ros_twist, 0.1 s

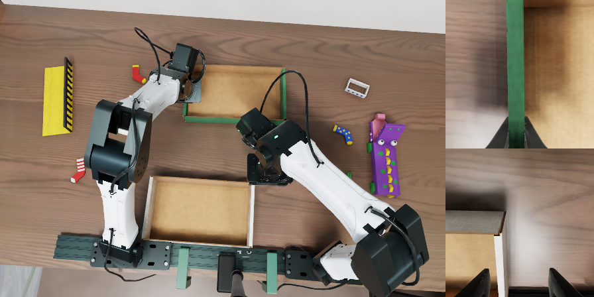R 202 -78 122, -5 0 -100, 3 -100 0, 41. L 471 153 30, 38 0 -93, 3 -100 2, 9. Camera 10 23 925, 31 1 -95, 6 -100 1

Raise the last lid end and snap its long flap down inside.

right_twist: {linear: {x: -0.116, y: 0.052, z: 0.021}, angular: {x: 0.01, y: -0.05, z: 0.05}}
right_gripper: {position: 0.042}
left_twist: {linear: {x: 0.112, y: 0.003, z: -0.006}, angular: {x: 0.00, y: 0.01, z: -0.02}}
left_gripper: {position: 0.000}
